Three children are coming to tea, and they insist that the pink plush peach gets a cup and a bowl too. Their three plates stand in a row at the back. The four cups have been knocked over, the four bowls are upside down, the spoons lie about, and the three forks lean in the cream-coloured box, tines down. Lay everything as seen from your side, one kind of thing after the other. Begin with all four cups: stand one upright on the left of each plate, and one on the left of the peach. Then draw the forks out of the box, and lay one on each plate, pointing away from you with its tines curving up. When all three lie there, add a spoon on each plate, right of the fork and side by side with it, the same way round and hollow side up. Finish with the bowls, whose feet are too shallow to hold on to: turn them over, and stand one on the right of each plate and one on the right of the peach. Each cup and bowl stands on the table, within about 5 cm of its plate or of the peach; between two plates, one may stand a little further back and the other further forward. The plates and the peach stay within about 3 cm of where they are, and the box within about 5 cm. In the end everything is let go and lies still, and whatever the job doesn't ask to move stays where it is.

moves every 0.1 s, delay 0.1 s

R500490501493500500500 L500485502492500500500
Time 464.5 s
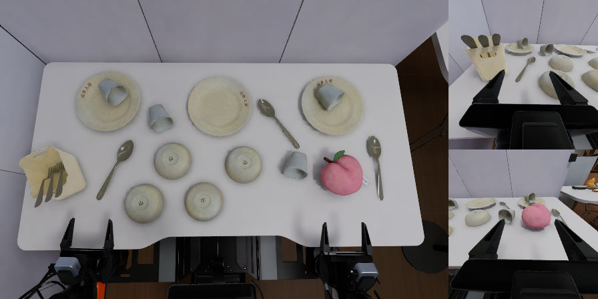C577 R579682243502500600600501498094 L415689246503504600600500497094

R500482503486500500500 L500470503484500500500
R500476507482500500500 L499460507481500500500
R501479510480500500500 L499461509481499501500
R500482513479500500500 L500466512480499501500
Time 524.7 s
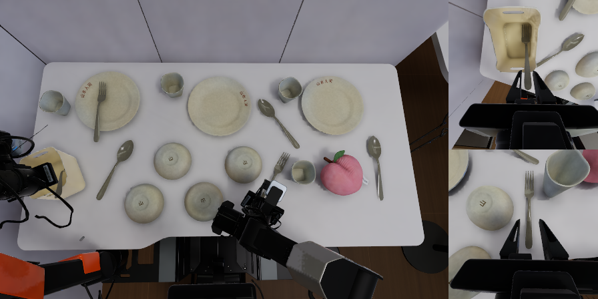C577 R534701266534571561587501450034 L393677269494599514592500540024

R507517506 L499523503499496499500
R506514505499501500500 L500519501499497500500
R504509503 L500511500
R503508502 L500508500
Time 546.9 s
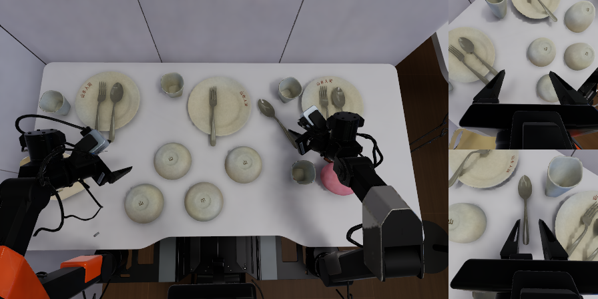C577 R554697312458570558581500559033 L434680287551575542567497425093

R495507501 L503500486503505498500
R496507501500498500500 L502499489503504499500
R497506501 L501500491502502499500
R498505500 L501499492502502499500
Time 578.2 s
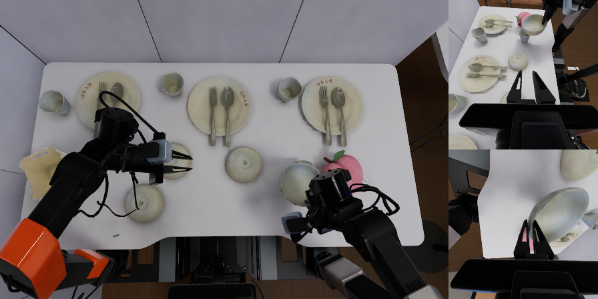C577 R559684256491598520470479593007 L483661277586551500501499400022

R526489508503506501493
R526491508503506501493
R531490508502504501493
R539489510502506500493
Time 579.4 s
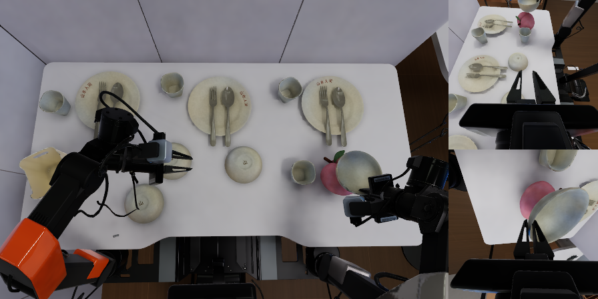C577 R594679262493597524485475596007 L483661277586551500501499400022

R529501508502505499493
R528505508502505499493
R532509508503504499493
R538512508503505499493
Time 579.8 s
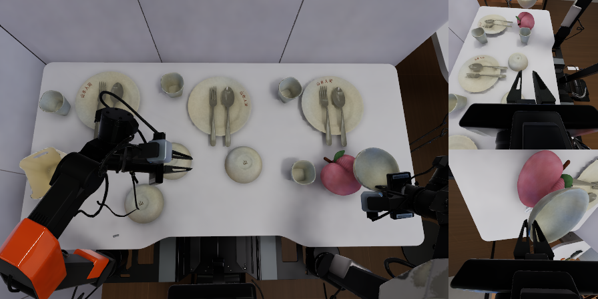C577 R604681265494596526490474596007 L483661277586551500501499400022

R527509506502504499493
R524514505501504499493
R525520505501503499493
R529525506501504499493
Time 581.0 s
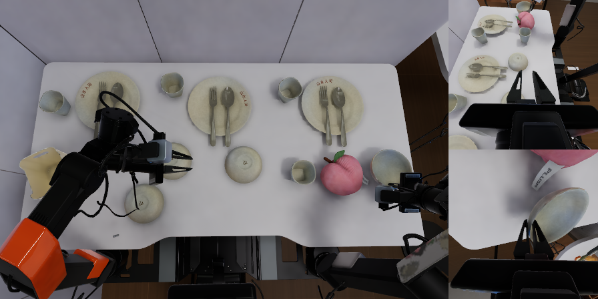C577 R625703268498596528500472596007 L483661277586551500501499400022

R504508502
R505507502
R505506502
R504505502
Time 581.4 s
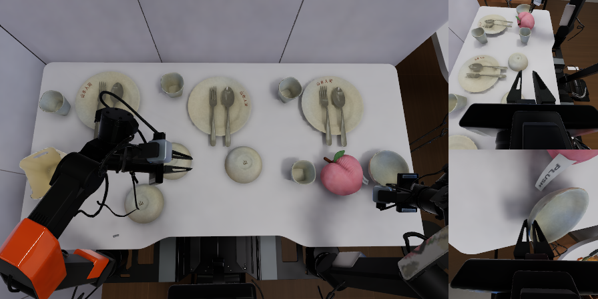C577 R625706268498596528500472596007 L483661277586551500501499400022

R504506502
R504504502
R503502501
R502502500
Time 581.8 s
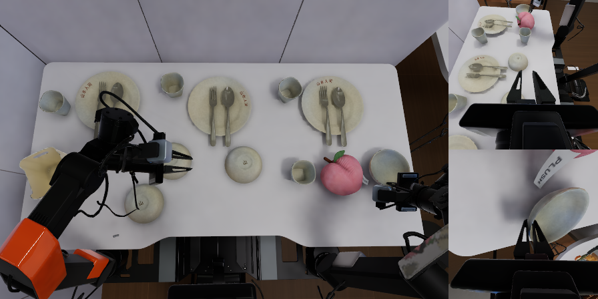C577 R627707269499595530500470595007 L483661277586551500501499400022

R502501500
R502501500
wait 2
R501501499500501499519 L502506499499498502500
R501501499500501499519 L503511498499497504500
R500499500500500500515 L505515495499496505500
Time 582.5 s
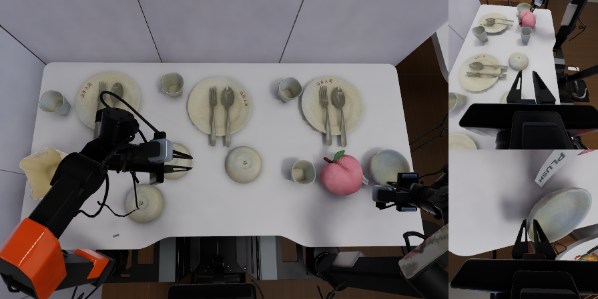C577 R627708269500596530499470596023 L483663278585553502504498400022

R500497501 L505514495499496505500
R499490499 L505514494499497505500
R497483496 L505515494499496506500
R490474496499498501500 L506514494499496505500
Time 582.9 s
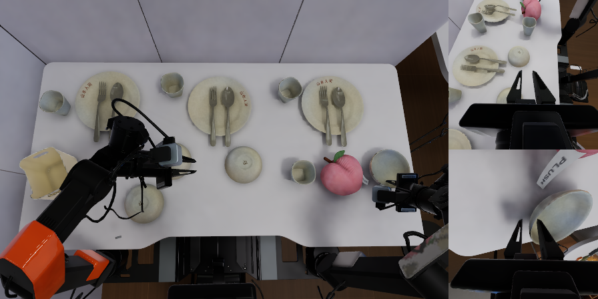C577 R626706268499596528500472596025 L485669276580560507511496401022

R482467495497497502500 L506513494499497504500
R485473498498497501500 L503509496500498503500
R480478502498496501540 L502508496500498503500
R472480503496495502540 L503507497500498503500
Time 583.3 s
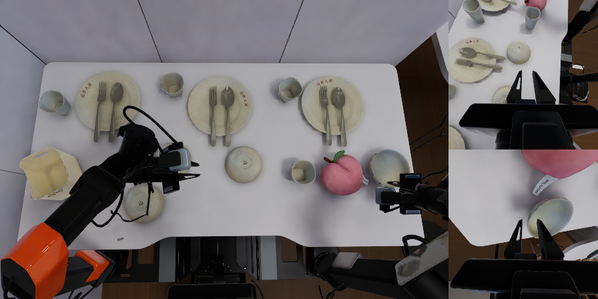C577 R621698266495597524498476597032 L486673275577563509515496401022

R465478504495493503540 L503508496499498503500
R475483504497495502534 L502507497499498502500
R475487507498495501522 L502507497499498503500
R470488509497495502509 L503508497500498503500
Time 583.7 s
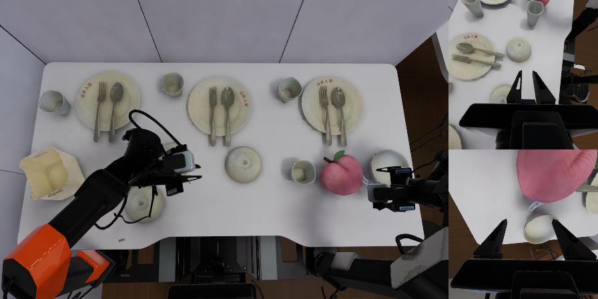C577 R609691267489598517493483598092 L487676275574567511518496402022

R463486512497493502500 L504509497499498503500
R474490509498495501500 L503507497499499503500
R473493510498495501500 L503507497500499503500
R469494512497496502500 L503509497499498503500
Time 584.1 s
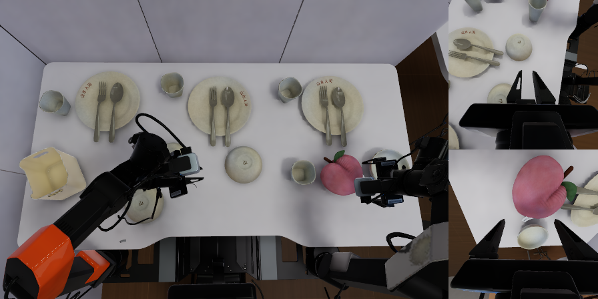C577 R599688270486598513488486598093 L488678274571569513521497402022

R463493515497494503500 L503510497499497503500
R473496511498495502500 L502508498499498503500
R472498510498495502500 L502508497499499503500
R467498511497495503500 L503509497499498503500
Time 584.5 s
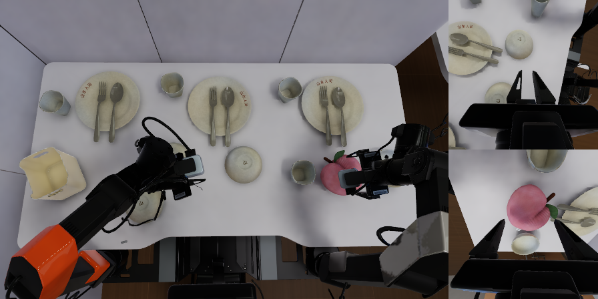C577 R587686275484598508484490598093 L489682273568572515524497403022

R460498513497493503500 L504510497499497503500
R471500509498495502500 L503508497500498502500
R471502508497495502500 L502508497500499503500
R467502509497496502500 L502509497499498503500
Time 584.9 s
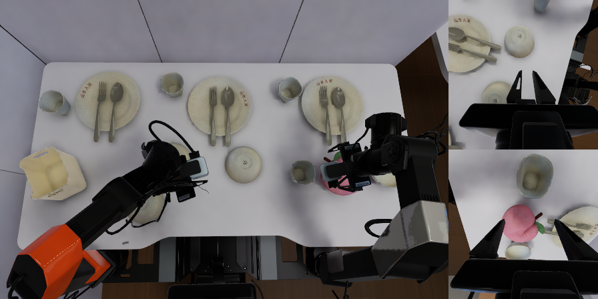C577 R576685278481598503479493597093 L490685273565575517528497404022

R460502511497494503500 L503510497499497503500
R471502508497495502500 L502509497499498503500
R471504508497495502500 L503509497499499503500
R467506509497496502500 L503509498499498503500
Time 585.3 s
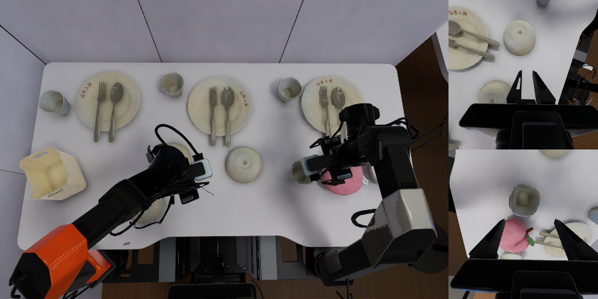C577 R565686282479598499474495596093 L491687272562577518531497405022

R461507510497495503500 L503511497499497504500
R471505507498496502500 L502508497499498503500
R472507506498496502500 L503508497499499502500
R467509507498495502500 L502509498500498503500
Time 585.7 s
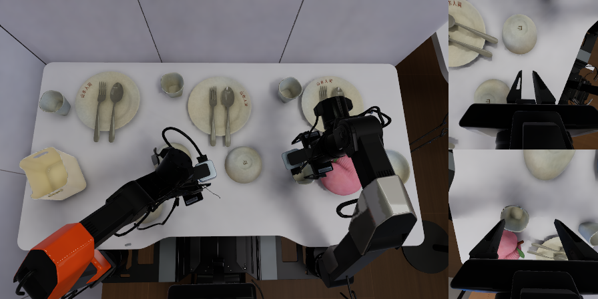C577 R553688285476597496470497595093 L492690271558579519534497406022

R461511509497494502500 L503510497499497504500
R471509507498496502500 L502507497499498503500
R474512506498496502500 L502508497499499502500
R474512506498497502500 L502508498500498502500
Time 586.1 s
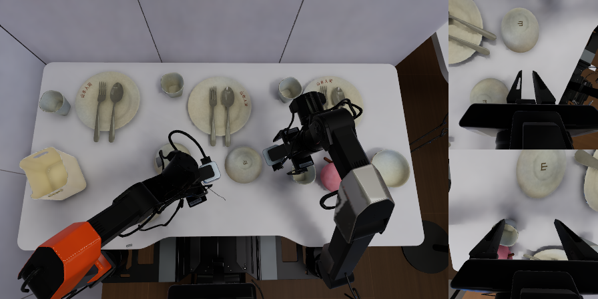C577 R542691288474596492465498594093 L493693271554582520537498407022

R473513505498496502500 L502509498500498503500
R477511504499496502500 L502508497
R482509504 L501506498499499502500
R487505503 L500505498
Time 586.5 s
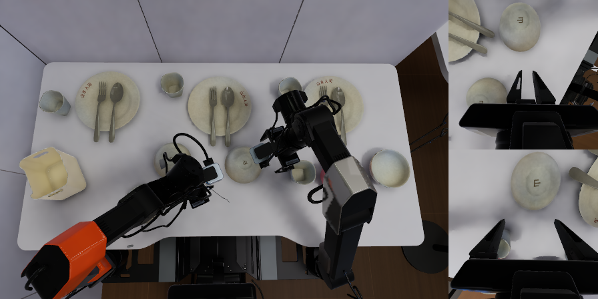C577 R534695289473596489461500592093 L493696270552583521539499408022

R490506501499499501500 L501506499
R492506501 L501507499
R493507501 L500508499500499502500
R493507500499499501500 L500508498
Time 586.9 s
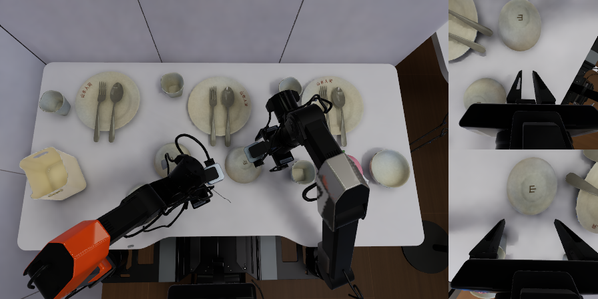C577 R531698291472595489461499592093 L494698270550584521540499408022

R493506500 L501508498
R493506499 L500508498
R494505499 L500507499
R495502499 L500504499
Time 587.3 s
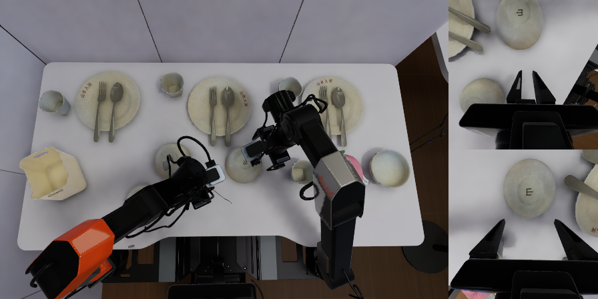C577 R529700291472595489460499592093 L494700270550584521540500408022

R497500499
R497499499
R498499499
R498499499
R498500499
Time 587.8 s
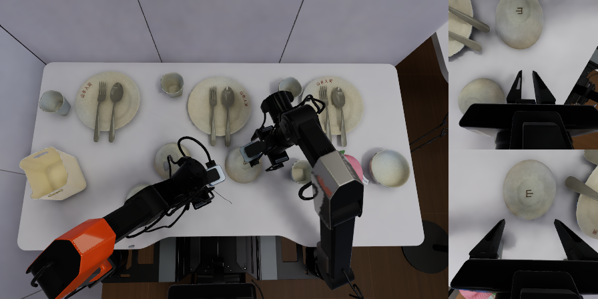C577 R529700291472595488460500592093 L494701270549584521540500408022

hold
hold
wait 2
R499513500501499500500
R497527500
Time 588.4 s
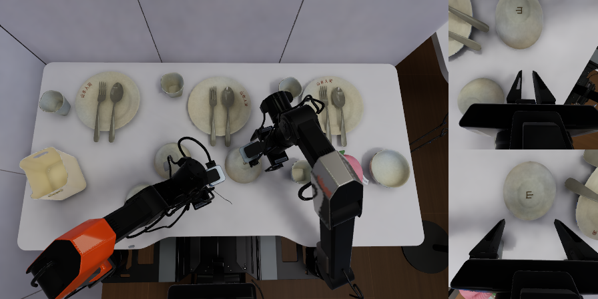C577 R528701291471595488460499592093 L494701270549584521540500408022

R499529497
R500523497
R493512492497500506500
R485504486494500512500
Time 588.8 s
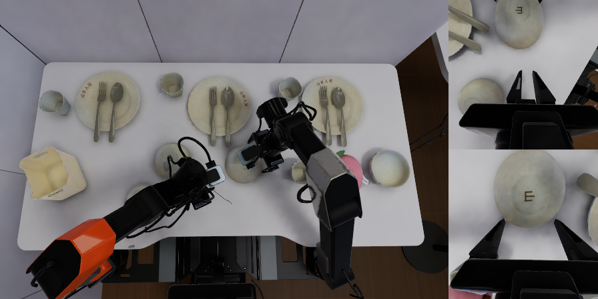C577 R526711290468594487459499591093 L494701270549584521540500408022

R486501486493500514500
R489501488494500514500
R492501490494500514500
R493501490494500514500
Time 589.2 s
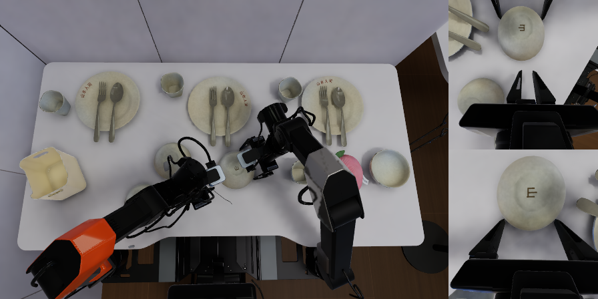C577 R520711285450583478459499591093 L494701270549584521540500408022

R497501491493500515500 L500514500499499501500
R501501493493500515500 L500529500
R504504498496501508500 L499532499
R505508500 L498526498
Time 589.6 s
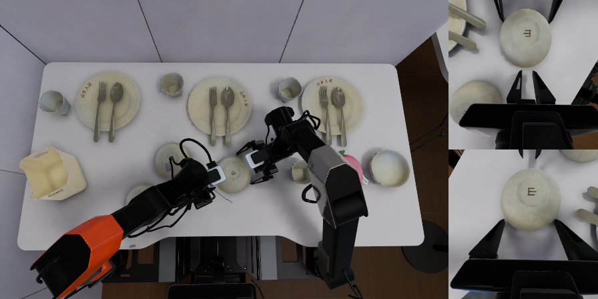C577 R518711282435571472459499591093 L494709270548585521541499409022

R499505498 L503512501
R495502496 L506504502
R493503494499498499500 L508499503
R492504491498497499500 L509498503
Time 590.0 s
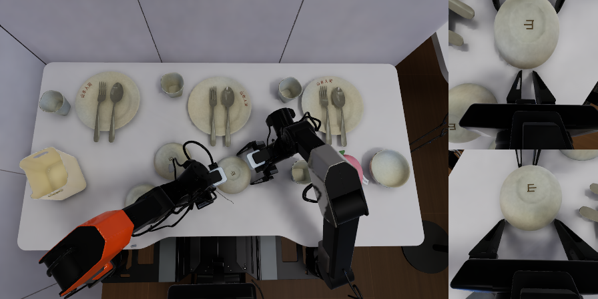C577 R518711282434570472460499591093 L495712270548585521541499409022

R490506488497496500500 L511497504
R487508484496495500500 L514496506
R485500484496495501500 L514495506502501497500
R483492485497495502500 L514495506502501496500
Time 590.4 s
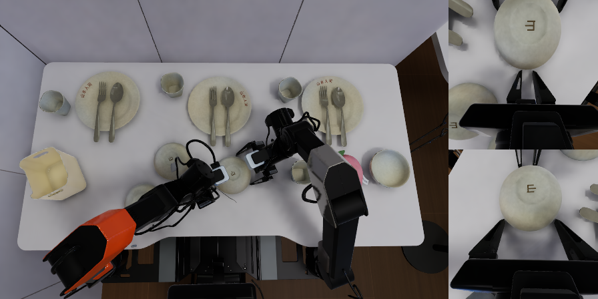C577 R517712282435571472460499591094 L495712270544587520542499409022

R480483485498495505500 L515494506503501495500
R477475484498495507500 L517494506503502495500
R478478483497495508500 L517494506503502495500
R477478482497494509500 L516494506503502494500
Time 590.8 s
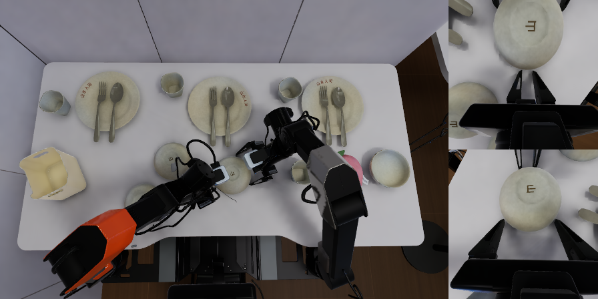C577 R517710282436572472460501592094 L495712270544588520543499410022

R477479482496494509500 L515494506504502492500
R477479481495494510500 L514494506505502490500
R477480481495495510500 L514494505505502490500
R477482483495495510500 L512494505505502490500
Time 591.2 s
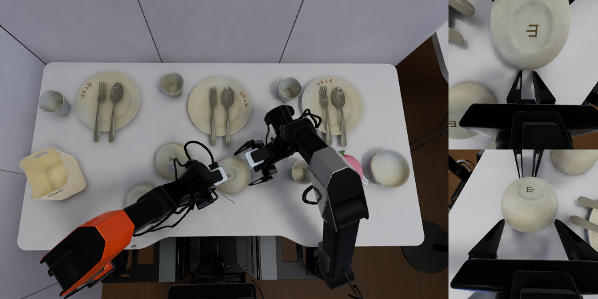C577 R515703280432567470459500591094 L494712270547585522543500410022

R479486485496495508500 L512495504505502489500
R481491486496495506500 L512495504504502491500
R482493486496495506500 L510495503503502492500
R482493486496496506500 L509495503503502492500
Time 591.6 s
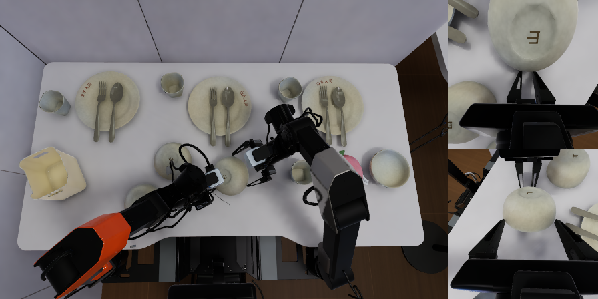C577 R513699280429563468459500591094 L494712270552582524543500410022

R483495486496496505500 L509495503503502493500
R483496486497495505500 L508496503503502494500
R483497486496495504500 L507496502503501493500
R485499487497496503500 L507496502502501494500
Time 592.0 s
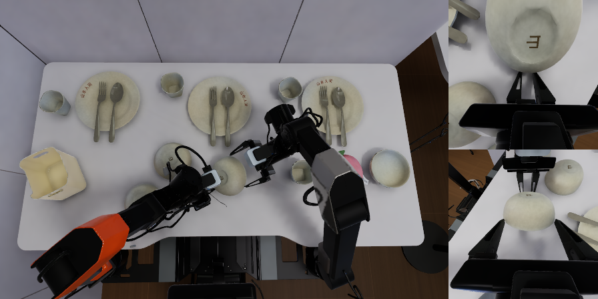C577 R511696279425558467459500591094 L494712270557578526542500409022

R487503488497496501500 L508496502501502496500
R489505489498496500500 L508496502501502497500
R490506489498495500500 L508496502501501497500
R491507489498496500500 L508496502501501497500
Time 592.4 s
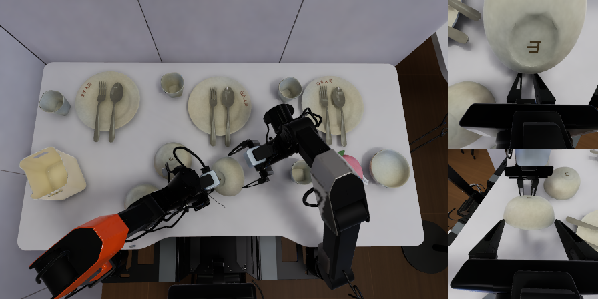C577 R510695278424556466459500591094 L494712270557577527542500409022

R491507490498496500500 L508496502501501497500
R492508490498496499500 L508496502501501497500
R492508490498496499500 L508496502501501497500
R492508490498496499500 L508496502501501497500
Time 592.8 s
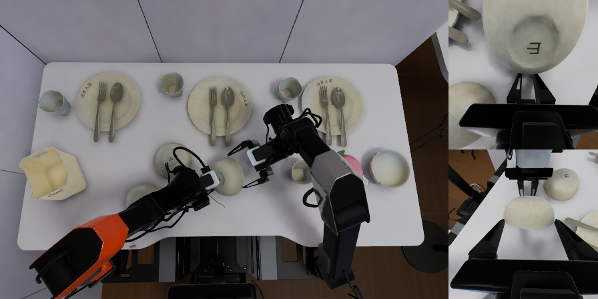C577 R510694278424556466459499591094 L494712270557577527542500409022

R489504490497497501500 L507496502502501494500
R486499490496498503500 L507496503504501491500
R484498489497497503500 L505497502503501492500
R484500489498497502500 L504497501503501494500
R485502490499497500500 L503497501502501496500
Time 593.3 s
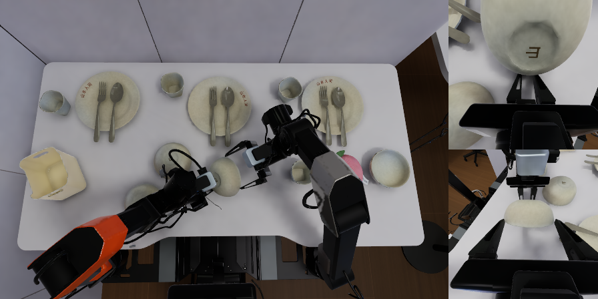C577 R507691277421550465460501592094 L494712270563572529542500409022

R486503490499497500500 L501498500501501496500
R486504491 L499498499501501497500
R486505491 L498499498
R486506491 L497499498
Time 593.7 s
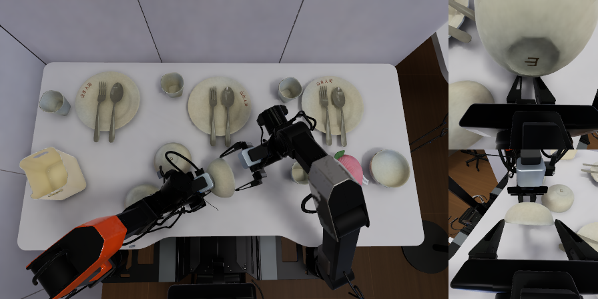C577 R503689275420548465460500592094 L493712270565570530542500409022

R486506491500498498500 L496500497
R485507491 L495500497
R486506491500499498500 L494499496
R487506492 L493499496
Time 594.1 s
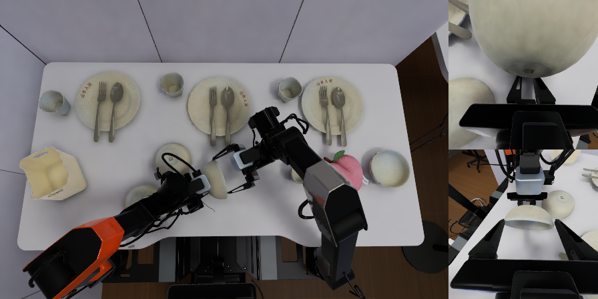C577 R498689273420548464459500591094 L492712269566569530542500409022

R489504493500501498500 L493500497
R488502495 L493500498
R487500493 L492500497
R492493495 L494500498
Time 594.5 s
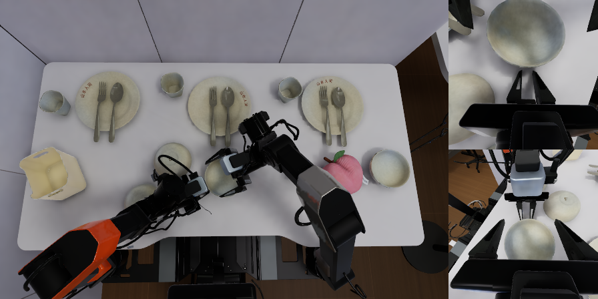C577 R493691271421549464460503592094 L490712268566569530541500409022

R498487497 L497500499
R504484501 L498500500
R508482504 L496500499
R514486508 L495500498
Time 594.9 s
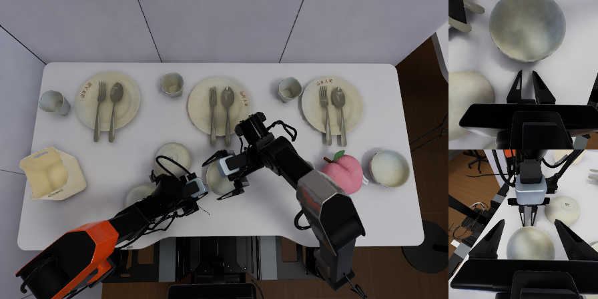C577 R493687269422550463459503591094 L489712267566569530541500409022

R517491510 L494500498
R517495510 L495500499
R512497507 L496500499
R509499506 L497500499
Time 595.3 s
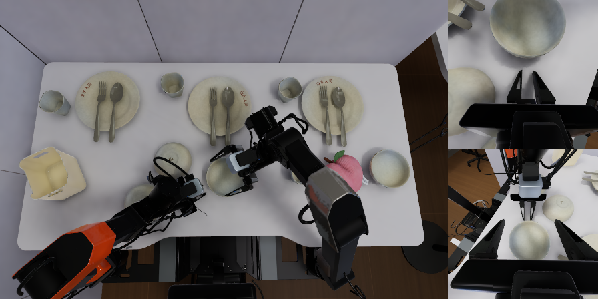C577 R498684272421550464459502591094 L487712267566569530541500409022

R509500506 L496500499
R509501506 L496500499
R509502506 L496500499
R508501505 L497500499
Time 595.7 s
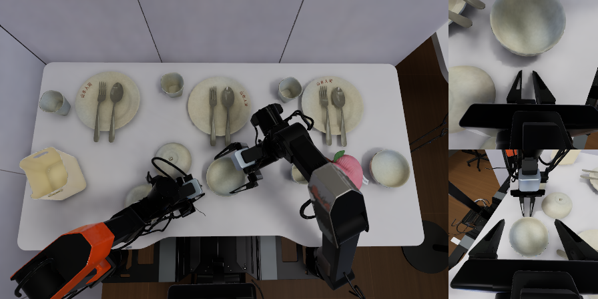C577 R501683273421550464459502591094 L487712266566569530541500409022

R508501505 L497500499
R506501504 L497500499
R504501503 L498500499
R502500502
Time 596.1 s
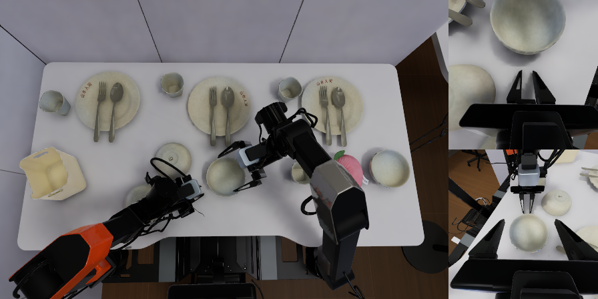C577 R503683275421550464460502592094 L486712266566569530541500409022

R502500502
R501501501
R501501501
hold
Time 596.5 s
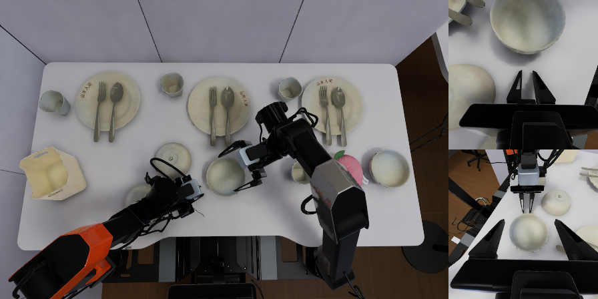C577 R503683275421550464460502592094 L486712266566569530541500409022

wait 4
R501498499505499494460 L492492498500501500500
R502496499508498488460 L484484495500502500500
R501492498510497485460 L483479498501504500500
R500490496511497485469 L487479502501506499500
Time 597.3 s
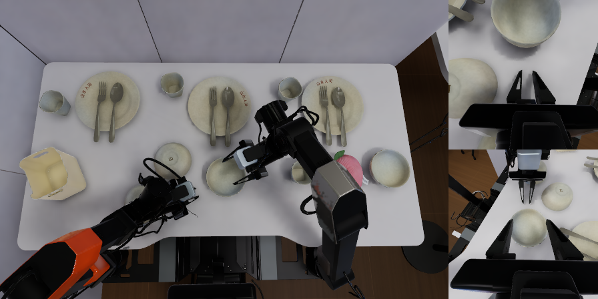C577 R505684275430564468459500591048 L481708263566571526537500407022

R499491496511497485482 L490479507500508499500
R500491495511497485494 L491480510500510499500
R500493494511498486500 L492478513501510499540
R500495493511498486500 L491478513501510500540
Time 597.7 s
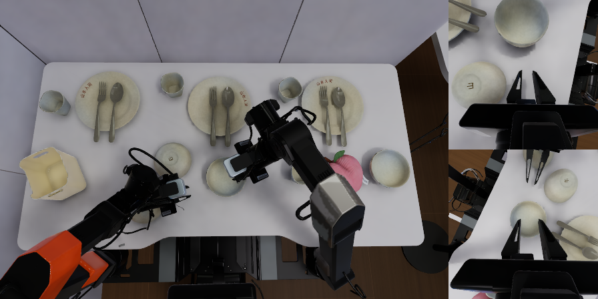C577 R506682275446581478456496590031 L476701265570570515522499402036

R502497490512498486500 L492478513500510500540
R502499488513498487500 L492480514500510500539
R503503483515499488500 L493481515500511500526
R504507480516500489500 L494481514500511500511
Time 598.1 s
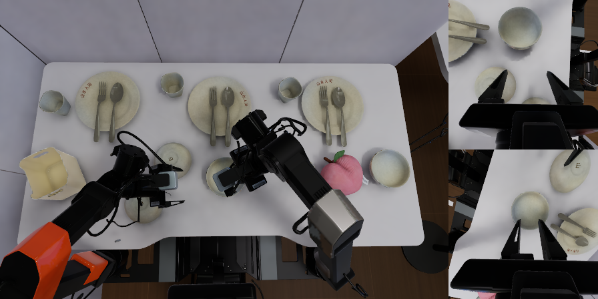C577 R508684272465593493455490588031 L473693269571570503504500400092

R505510476516500491500 L494481514500511500500
R506510476516499492500 L493481514500510500500
R504504482510499495500 L496488511500505500500
R503504485509499496500 L497490510500505500500
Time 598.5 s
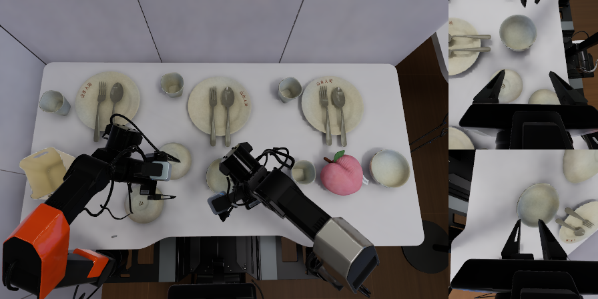C577 R510690265478597510453481586031 L470687273571571494491500400093

R503507490510500495500 L496489507499508500500
R503509487509499495500 L496488510499507500500
R501504491505499498500 L498493507500503500500
R499503495503500500500 L499495506500502500500
